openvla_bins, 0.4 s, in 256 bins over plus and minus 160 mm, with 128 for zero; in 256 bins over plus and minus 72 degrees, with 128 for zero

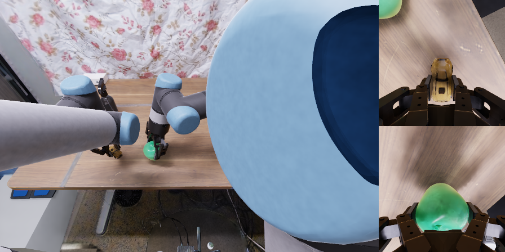R -140 93 683, -28 78 56, 51 62 -60, 65. L -290 91 675, 1 69 73, -55 61 -57, 26. Camera 620, -1 -69 -72

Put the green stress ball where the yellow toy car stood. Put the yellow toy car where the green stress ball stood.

128 131 132 128 128 128 76 128 128 128 128 128 128 1
